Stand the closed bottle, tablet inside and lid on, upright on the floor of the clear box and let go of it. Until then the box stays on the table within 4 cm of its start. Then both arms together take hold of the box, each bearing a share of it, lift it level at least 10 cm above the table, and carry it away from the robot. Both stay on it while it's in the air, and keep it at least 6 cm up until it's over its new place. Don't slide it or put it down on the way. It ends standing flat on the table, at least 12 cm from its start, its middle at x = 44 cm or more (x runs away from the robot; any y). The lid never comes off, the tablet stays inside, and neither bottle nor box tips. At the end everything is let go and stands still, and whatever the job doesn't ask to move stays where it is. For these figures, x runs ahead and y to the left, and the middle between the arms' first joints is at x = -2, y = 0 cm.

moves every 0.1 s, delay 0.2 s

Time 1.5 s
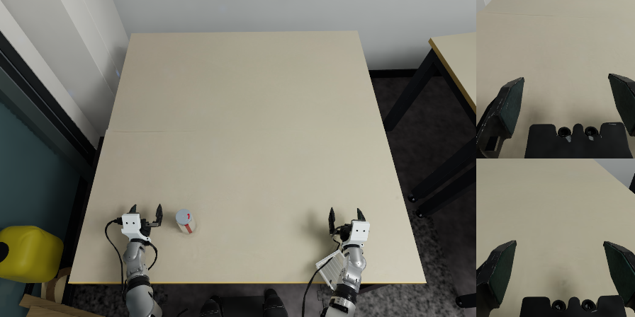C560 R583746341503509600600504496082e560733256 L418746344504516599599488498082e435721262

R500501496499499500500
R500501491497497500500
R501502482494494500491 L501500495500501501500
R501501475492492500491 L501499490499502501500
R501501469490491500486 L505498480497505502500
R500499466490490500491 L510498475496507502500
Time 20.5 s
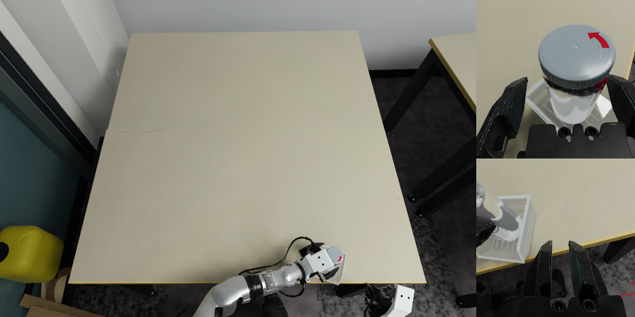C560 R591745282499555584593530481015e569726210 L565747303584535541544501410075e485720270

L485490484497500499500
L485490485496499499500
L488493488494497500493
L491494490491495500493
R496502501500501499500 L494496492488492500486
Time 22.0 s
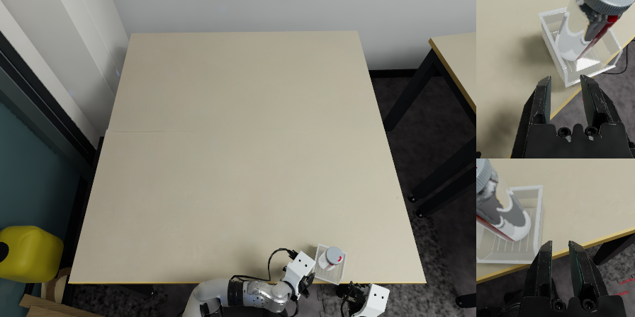C560 R581750284515554583594518472015e559735210 L548748292564560549573473438028e474725271

R489504504501501498500 L499496497494496499500
R490503504 L498494501497497499500
R490503504500500498500 L500495498497498499500
R489503504500501498500 L499497497496498499500
R489503504e496500496 L500497496496498499500e504509492
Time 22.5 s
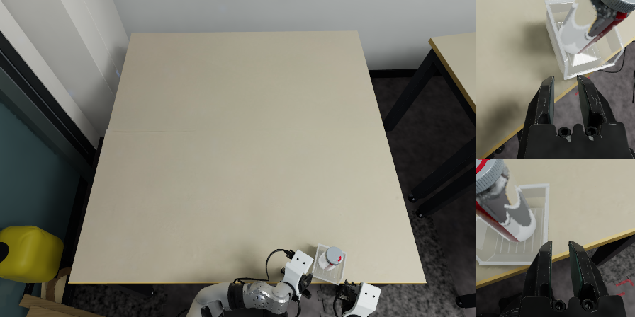C560 R578751285519552583594515469015e556737210 L547748291560564548578468446022e476729269

R491502503e499498495 L501497496497499498500e504509492
R493500503 L502495498
R494501502 L500495502
R495501502 L501496500
R495502501 L501496499
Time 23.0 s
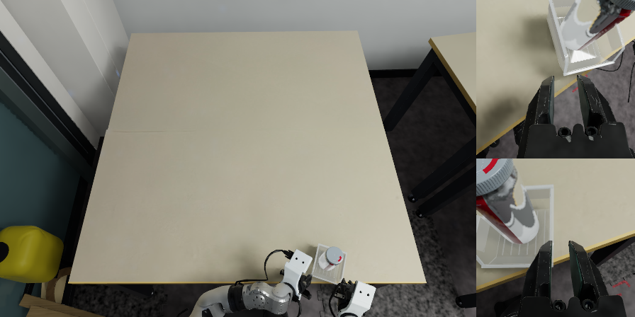C560 R577751286522551583594512467015e555738210 L547749290559566546579466449022e477731267

R496502501 L502497499
R497501501 L502498499
hold
hold
hold
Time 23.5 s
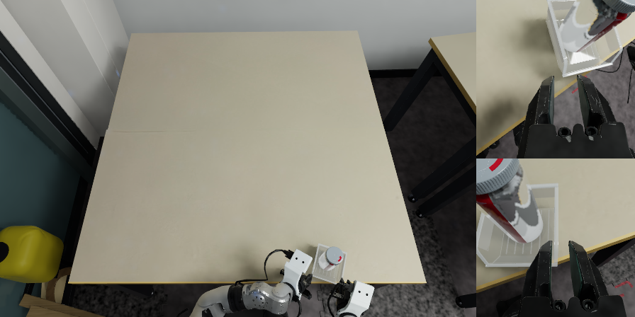C560 R576751286521551583594513469015e555737210 L547748290559565547579465449022e477731267

hold
R501502504500500499500 L503503502
R501505508 L506506505
R503509512 L509510508500501501500
R504509516 L511511510
R505510517 L511513511
R506509515 L510512510
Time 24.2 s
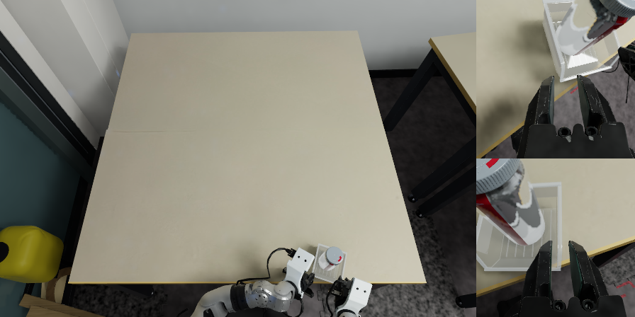C560 R575754289520552583594513469015e555738212 L550749292560565546578465448022e478730267

R505506510 L507509507e507500496
R504505509 L505507506e506501496
R503502506e503499503 L503504504e503499499
R503502506 L502505505
R503501507 L504505504
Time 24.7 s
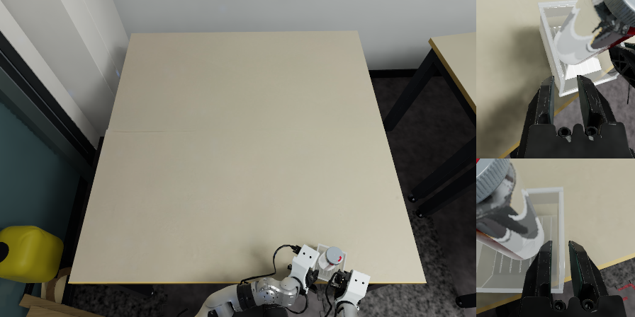C560 R576757294521552583594513468015e556740216 L553753295560566545578465448022e482729266

R503502507 L504506503
R503501507 L504505503
R503500505e501500503 L502503503e502497502
R503500506 L503503503
R503500507 L504504502
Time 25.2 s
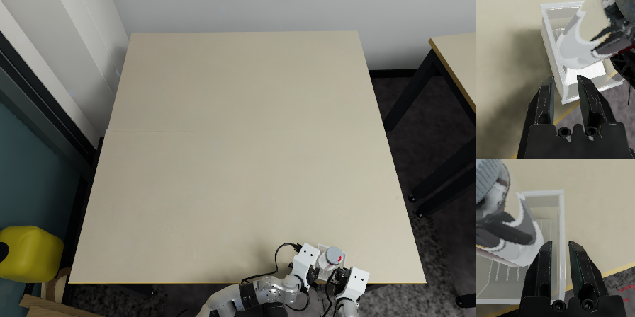C560 R577759296521553582594513468015e557740218 L555755296560566545578465448022e483728266

R502500505 L502504502
R502499503
R502497502
R502498502
R501497502501500499485
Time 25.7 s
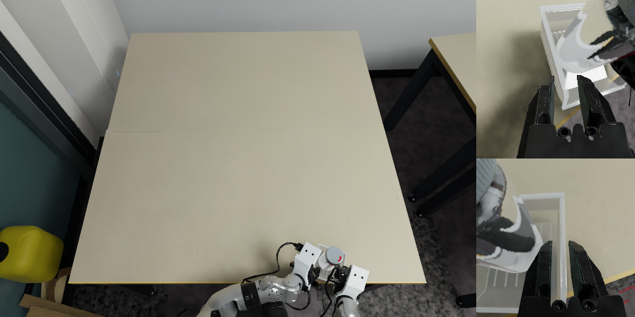C560 R577760297521553583594513468015e557740219 L556756297560566546578465448022e484727266

R501497502501500499485
R501498502
R501498502
R500498501
L500500500500500500478
